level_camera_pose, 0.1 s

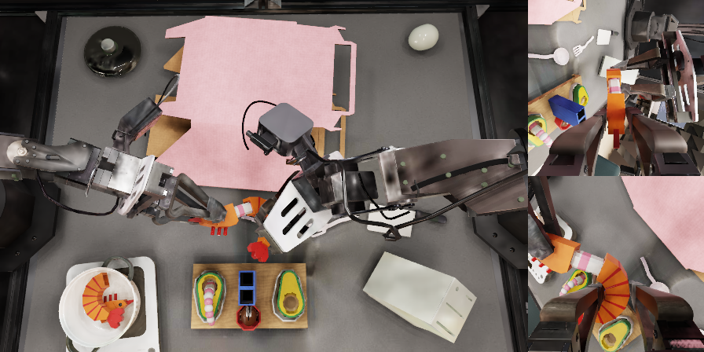R -1 524 79, -54 84 -1, 61 40 68, 24. L -70 489 69, 86 46 -21, 48 -88 2, 19. Camera 698, -1 97 24, 100 1 0
R500631270446584499561540568024 L482622267586546479548412502019

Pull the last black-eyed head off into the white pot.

R500631270446584499561540568000 L478622266586547479549413500000
